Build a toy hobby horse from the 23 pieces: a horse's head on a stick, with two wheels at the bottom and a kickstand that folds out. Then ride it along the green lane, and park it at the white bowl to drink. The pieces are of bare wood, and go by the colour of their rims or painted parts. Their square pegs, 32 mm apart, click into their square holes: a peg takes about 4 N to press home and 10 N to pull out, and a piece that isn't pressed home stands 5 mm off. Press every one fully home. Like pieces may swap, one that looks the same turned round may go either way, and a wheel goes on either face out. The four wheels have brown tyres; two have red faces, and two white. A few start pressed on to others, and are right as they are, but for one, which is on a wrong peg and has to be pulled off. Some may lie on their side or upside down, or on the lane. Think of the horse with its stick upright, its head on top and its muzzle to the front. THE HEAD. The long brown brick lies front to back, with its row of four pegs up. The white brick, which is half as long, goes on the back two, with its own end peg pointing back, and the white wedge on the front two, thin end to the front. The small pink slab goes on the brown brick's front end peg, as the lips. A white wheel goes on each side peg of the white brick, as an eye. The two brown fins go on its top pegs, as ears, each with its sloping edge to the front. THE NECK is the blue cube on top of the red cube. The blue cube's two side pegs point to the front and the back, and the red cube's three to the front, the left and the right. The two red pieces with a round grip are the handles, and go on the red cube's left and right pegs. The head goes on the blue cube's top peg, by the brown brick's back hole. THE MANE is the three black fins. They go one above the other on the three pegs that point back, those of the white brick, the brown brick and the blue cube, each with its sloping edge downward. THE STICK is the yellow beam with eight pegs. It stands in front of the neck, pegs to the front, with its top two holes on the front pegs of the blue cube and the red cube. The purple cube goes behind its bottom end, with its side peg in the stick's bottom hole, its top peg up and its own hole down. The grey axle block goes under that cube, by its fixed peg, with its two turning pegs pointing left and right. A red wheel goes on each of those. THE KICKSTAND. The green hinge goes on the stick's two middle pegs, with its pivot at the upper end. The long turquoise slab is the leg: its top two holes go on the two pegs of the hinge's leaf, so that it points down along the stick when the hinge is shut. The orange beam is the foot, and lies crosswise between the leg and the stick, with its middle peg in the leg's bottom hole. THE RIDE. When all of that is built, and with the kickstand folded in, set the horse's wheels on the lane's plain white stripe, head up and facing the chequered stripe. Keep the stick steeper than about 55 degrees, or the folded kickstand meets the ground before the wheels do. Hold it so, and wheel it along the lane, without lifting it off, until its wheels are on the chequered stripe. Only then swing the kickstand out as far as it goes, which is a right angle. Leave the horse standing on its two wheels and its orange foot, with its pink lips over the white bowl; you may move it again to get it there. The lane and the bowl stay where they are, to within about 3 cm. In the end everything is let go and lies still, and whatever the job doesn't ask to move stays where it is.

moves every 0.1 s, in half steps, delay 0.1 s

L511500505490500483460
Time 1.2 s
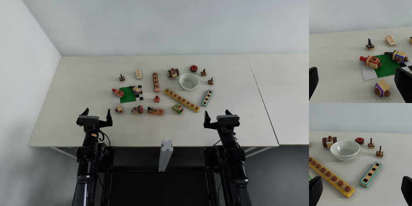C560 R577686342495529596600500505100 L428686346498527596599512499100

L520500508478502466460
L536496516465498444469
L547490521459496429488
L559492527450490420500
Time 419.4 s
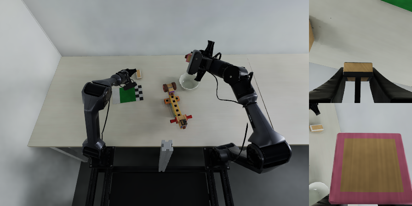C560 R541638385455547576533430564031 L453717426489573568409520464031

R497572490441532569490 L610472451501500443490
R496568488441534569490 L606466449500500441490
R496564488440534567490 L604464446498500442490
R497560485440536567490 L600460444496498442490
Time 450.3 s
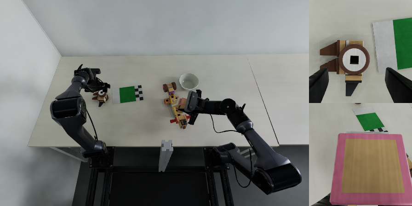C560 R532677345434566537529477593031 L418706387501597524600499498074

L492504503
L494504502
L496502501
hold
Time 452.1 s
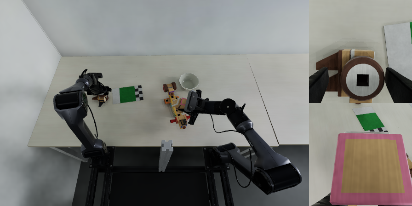C560 R532677345434566537529477593031 L415719390499596526600502498074

L508500501
L508498501
L507498503
L507498503
L504498502
hold
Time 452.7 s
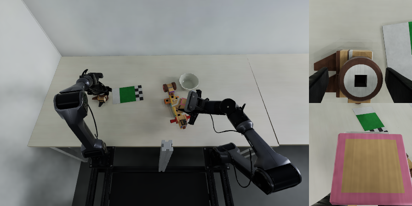C560 R532677345434566537529477593031 L416719390499596526600502497074

hold
hold
L500500500502500499460
L500500500502500499460
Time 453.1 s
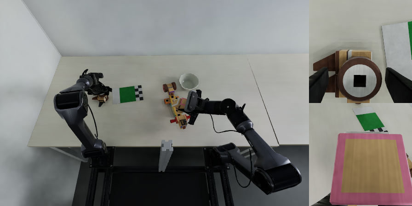C560 R532677345434566537529477593031 L416719390499596526600502497066

L500500500502498499460
L500500500500498497460
L500500500500498497460
L500500500502498499460
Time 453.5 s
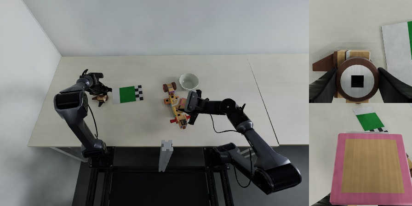C560 R532677345434566537529477593031 L416719391499596526600502496052

L500486500
L499474498501500502490
R497498500498500501490 L504446499
R493498500497500502490 L508420501503502500490
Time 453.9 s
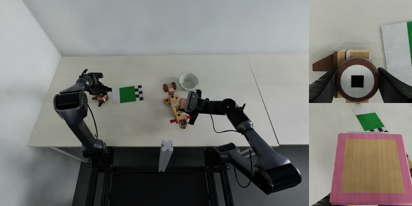C560 R532677345434566537529477593031 L417717390499597526600501497052

R483488504488506511490 L547408511513514498490
R471480508479510519490 L584406514522524497490
R460470513474516529490 L616408511530534494490
R453462514472516532490 L633410504536536492490
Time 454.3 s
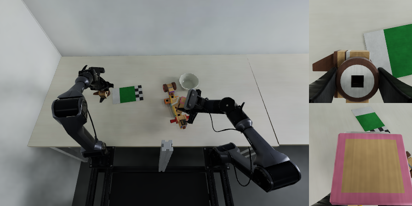C560 R530677346432565535536487593031 L427703392505593535599500487052

R449460514468518535490 L636412494537538491490
R450458516465518534490 L636412487538538488490
R450458516464518535490 L631410478540538487490
R450458516464518535490 L629408467540536484490
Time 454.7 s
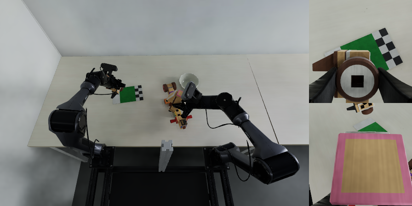C560 R523672349425558532546511588031 L450690389520584550594498466052

R446458514463516534490 L624406456540536484490
R446458514461516535490 L619404447539536482490
R446458517458516535490 L613402435539536479490
R447458518458516535490 L607400426540536477490
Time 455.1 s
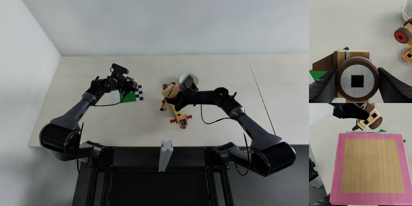C560 R516668351420552528550535579031 L468678382537572559586498449051

R447456518458514535490 L594402418539534475490
R447456515458514535490 L585406413537532476490
R458464510468510528490 L564428428528522480490
R469472505478506518490 L548450444520514486490
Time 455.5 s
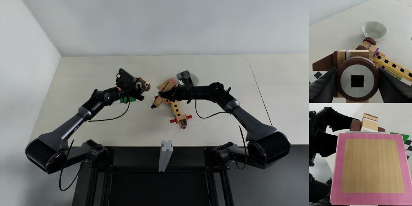C560 R508662354414544525549563560031 L486663366559552561572499431051

R481480501490502510490 L531470464511506492490
R487484499496500508490 L521480478509502496490
R489486498499498506490 L514482488508500497490
R492486499 L511482492507500495490
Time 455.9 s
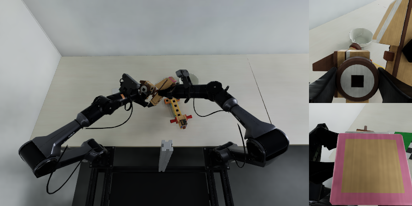C560 R506661355413542526549567556031 L490662360562550561570500429051

R492488499 L508482494507500495490
R490488497 L507482495507500495490
R492490496 L504480499507500495490
R495492496 L503480500506500498490
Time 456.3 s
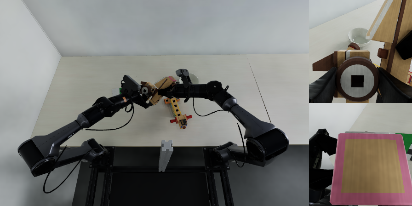C560 R506660356413541526548567556031 L491663359562550561571499429051

R497496495 L503480500506502498490
R498498497 L503480500506502498490
L503480500506502498490
L502480503505500497490
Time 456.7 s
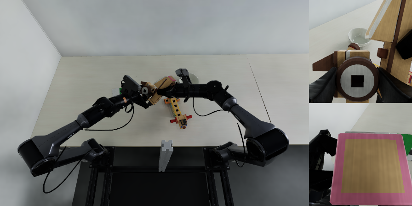C560 R505660355412541525547567557031 L491662359562549561570500429051

L502484503
L501488502
L501492502
L501496502
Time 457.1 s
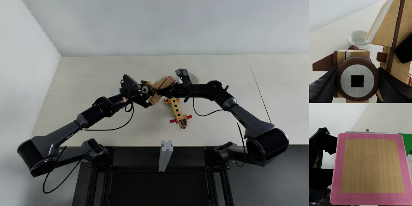C560 R505660355412541525547567557031 L491661359562548562570500429051

hold
hold
hold
hold
